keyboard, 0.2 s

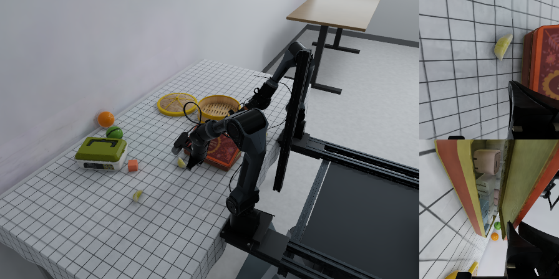R 51 775 1067, -82 37 -43, -21 -91 -37, 14. L -45 818 910, -10 92 38, 51 -28 81, 0. Camera 875, 0 61 79, 100 -1 0

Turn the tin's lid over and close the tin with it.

R> x14 L> d6 f8 w8 k2 j2
